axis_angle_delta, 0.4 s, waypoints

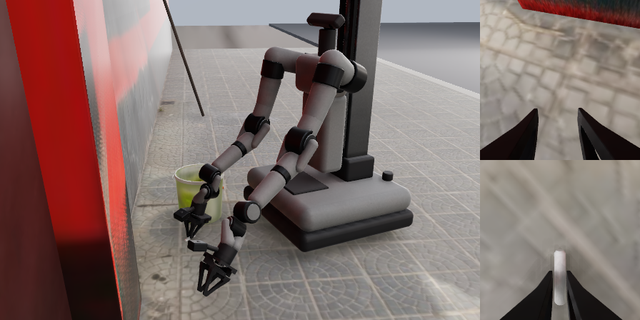R 526 -86 18, 31 3 -95, 49 -86 13, 12. L 636 374 108, 66 24 -71, 10 -97 -24, 35. Base. Camera 985 1394 876, -38 -86 -34, -91 41 0

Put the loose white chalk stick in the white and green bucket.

right position: 0.1 0.1 -0.1; rotation: 0.74 -0.59 -0.33 0.3; gripper: 0.0
left position: 0.0 0.0 0.0; gripper: 3.4
base: 0.0 0.0 0.0
